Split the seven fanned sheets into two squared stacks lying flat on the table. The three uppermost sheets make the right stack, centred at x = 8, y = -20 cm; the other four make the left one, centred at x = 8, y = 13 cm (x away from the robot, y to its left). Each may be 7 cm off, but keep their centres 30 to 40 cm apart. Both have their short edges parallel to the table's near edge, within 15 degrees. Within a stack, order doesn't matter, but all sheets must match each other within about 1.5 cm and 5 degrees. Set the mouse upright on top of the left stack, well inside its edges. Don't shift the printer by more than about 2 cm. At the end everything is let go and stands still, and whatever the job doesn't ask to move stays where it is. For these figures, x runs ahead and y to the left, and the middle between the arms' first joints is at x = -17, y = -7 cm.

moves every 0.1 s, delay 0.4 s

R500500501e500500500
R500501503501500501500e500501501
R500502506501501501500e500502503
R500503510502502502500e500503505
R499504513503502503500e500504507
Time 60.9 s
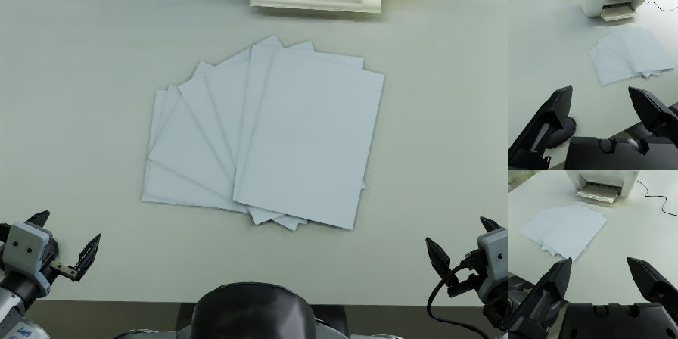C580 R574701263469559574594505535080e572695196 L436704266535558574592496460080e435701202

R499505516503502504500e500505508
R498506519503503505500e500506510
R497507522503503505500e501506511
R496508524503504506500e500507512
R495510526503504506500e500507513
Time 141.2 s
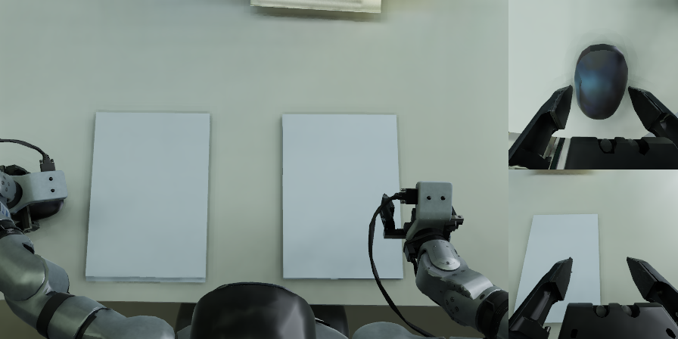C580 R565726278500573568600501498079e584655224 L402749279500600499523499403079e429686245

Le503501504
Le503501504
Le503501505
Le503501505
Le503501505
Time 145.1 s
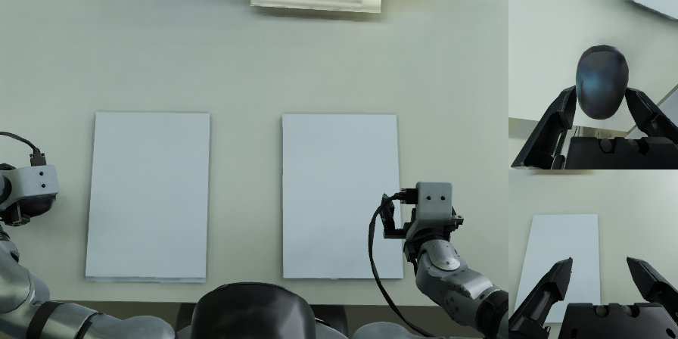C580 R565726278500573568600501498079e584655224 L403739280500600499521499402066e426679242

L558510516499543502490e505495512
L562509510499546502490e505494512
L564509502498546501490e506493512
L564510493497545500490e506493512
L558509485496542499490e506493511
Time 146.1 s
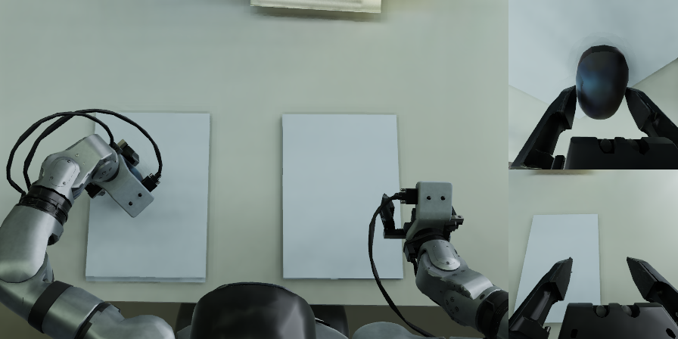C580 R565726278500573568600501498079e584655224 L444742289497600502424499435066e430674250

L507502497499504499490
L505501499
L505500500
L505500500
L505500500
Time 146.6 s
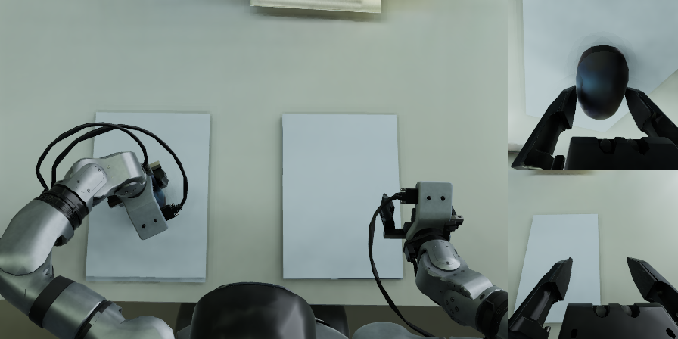C580 R565726278500574568600501498079e584655224 L453744283498600499409498459066e431672252

L504500500
L503500500
hold
hold
hold
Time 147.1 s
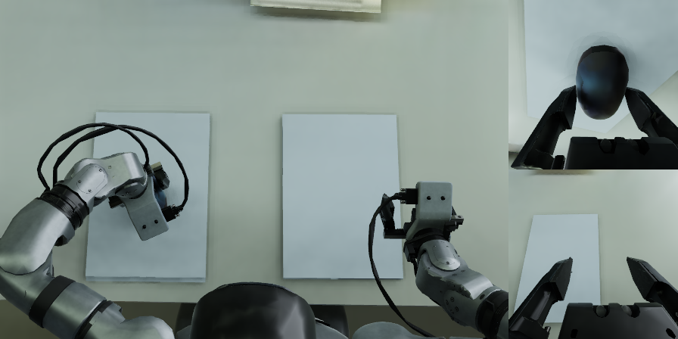C580 R565726278500574568600501498079e584655224 L454744283499600499408498460066e431672252

hold
L500501501
L500503501
L499504500
L498505500
L499506499
L499506499
L498506498
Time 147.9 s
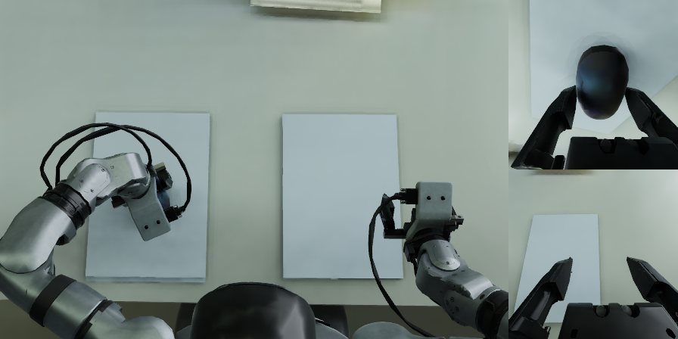C580 R565726278500574568600501498079e584655224 L455744283500600499408499461066e431672252

L498506498
L498506498
L499506499
L498505499
L498504499
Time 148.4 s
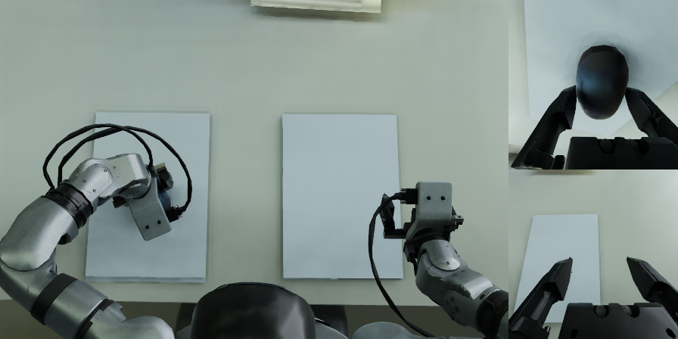C580 R565726278500574568600501498079e584655224 L455746283500600499408499461066e432673253

L498503498
L498502498
L498502498
L498502498
L498502498
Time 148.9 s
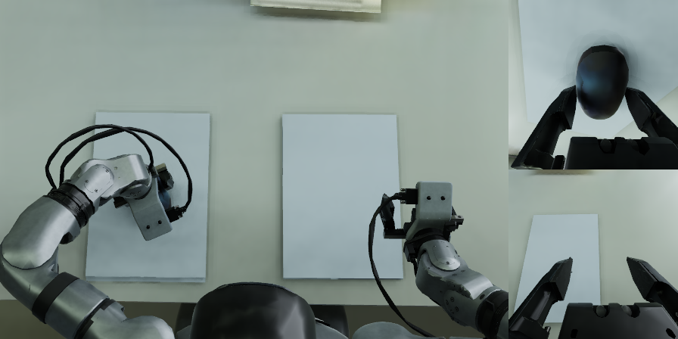C580 R565726278500574568600501498079e584655224 L455747283500600500408500461066e432674253

L499501498
L499501498
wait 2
L499500499500500500515
L499500499500500500516
L500500499500500500513
L502499501
L502499502
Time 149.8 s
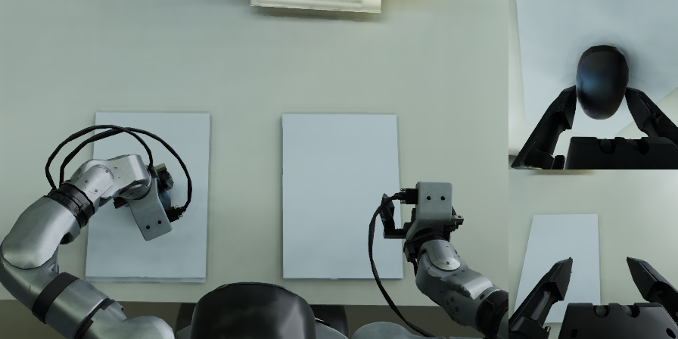C580 R565726278500574568600501498079e584655224 L455748283500600500408500460066e432674253

L501499502
L501499502
L501482502
L501465502
L498458508
L497462513
L494464519
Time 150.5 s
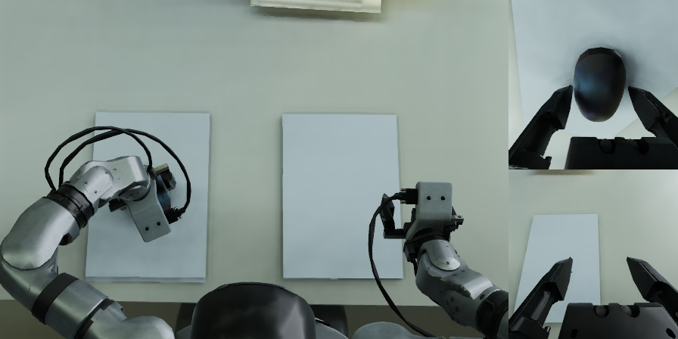C580 R565726278500574568600501498079e584655224 L454747283499600499408499460079e432674253

L492464521
L495476513
L498489505
L501497501
L502497502
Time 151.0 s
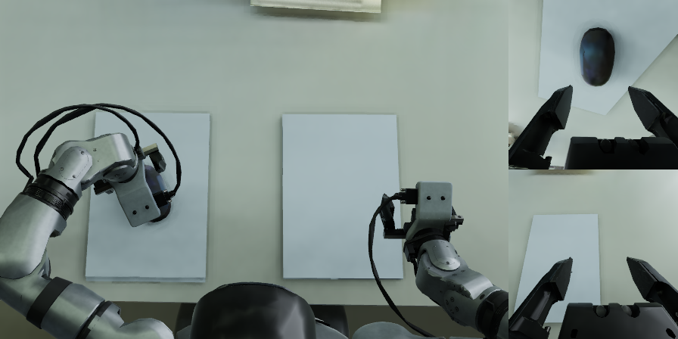C580 R565726278500574568600501498079e584655224 L452731288498600500408498461079e431668252

L502498502
L502498502
L502498501
L501499501
hold
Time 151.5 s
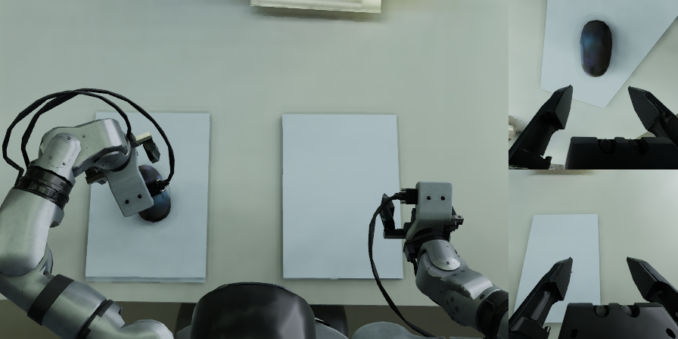C580 R565726278500574568600501498079e584655224 L451727291498600499408498461079e432666253

hold
hold
hold
hold
hold
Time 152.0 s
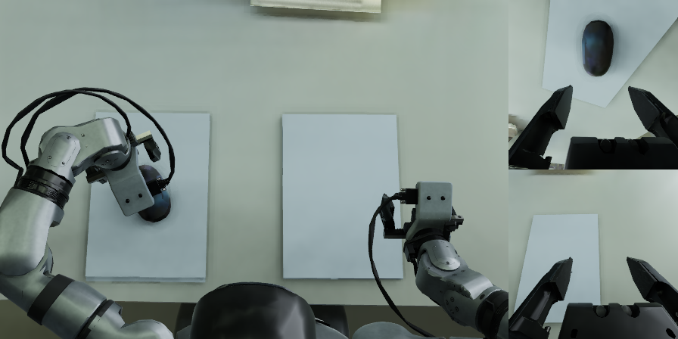C580 R565726278500574568600501498079e584655224 L451727291499600499408499461079e432666254

hold
hold
hold
hold
hold
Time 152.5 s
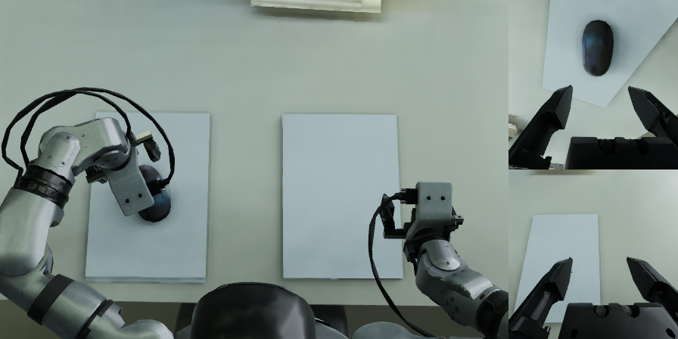C580 R565726278500574568600501498079e584655224 L451727291499600499408499460079e432666254

hold
hold
hold
hold
hold
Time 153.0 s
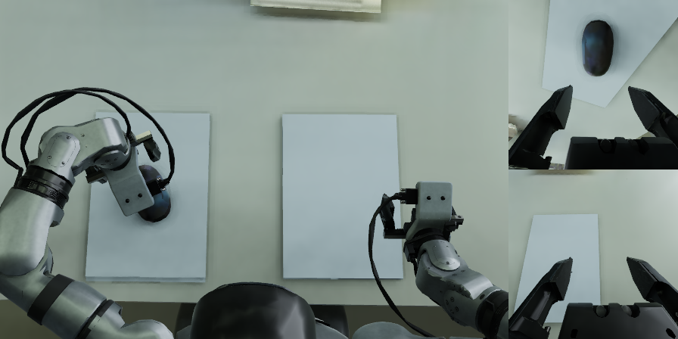C580 R565726278500574568600501498079e584655224 L451727291499600499408499460079e432666254

done
